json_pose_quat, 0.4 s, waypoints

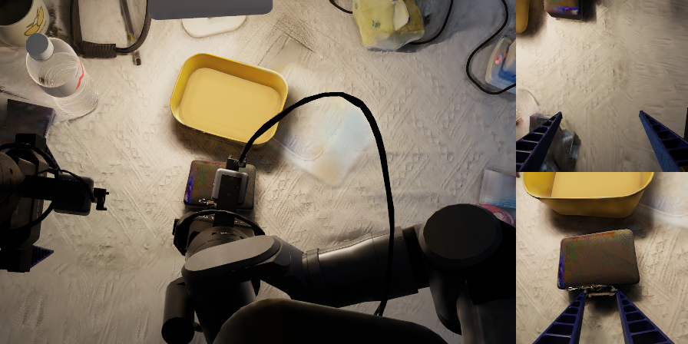R 276 105 28, 51 15 -85, 4 -99 -15, 41. L 230 315 129, 3 -26 -97, -99 -11 0, 102. Camera 136 25 1120, 19 3 -98, 17 -98 0
{"right": {"position": [0.276, 0.105, 0.028], "rotation": [0.080, -0.961, -0.001, -0.264], "gripper": 0.041}, "left": {"position": [0.230, 0.315, 0.129], "rotation": [0.087, 0.737, -0.663, 0.097], "gripper": 0.102}}

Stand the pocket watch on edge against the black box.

{"right": {"position": [0.275, 0.106, 0.028], "rotation": [0.083, -0.961, -0.003, -0.263], "gripper": 0.070}, "left": {"rotation": [0.087, 0.738, -0.663, 0.096], "gripper": 0.103}}
